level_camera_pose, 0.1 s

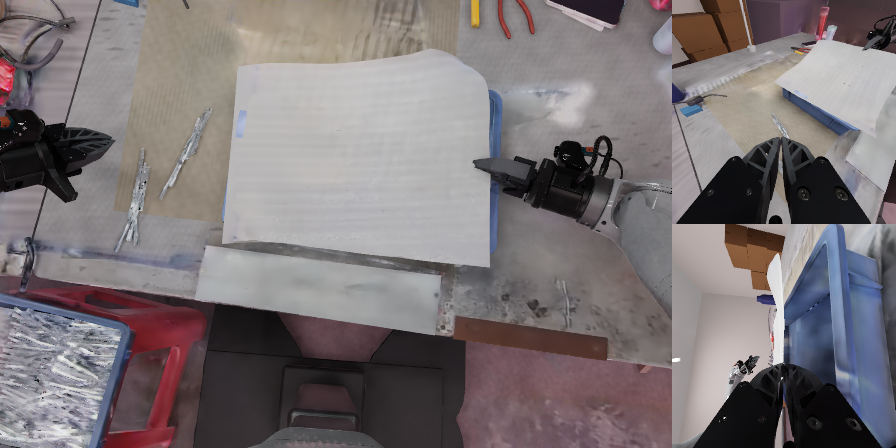R 244 733 260, -89 22 40, 21 97 -7, 2. L -319 685 278, 60 65 47, 62 0 -78, 0. Camera 850, 2 97 23, 100 -2 0
R561683315411522540521597493002 L420671319560565547562500422000

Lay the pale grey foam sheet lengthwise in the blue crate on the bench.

R561685315411523540522597494000
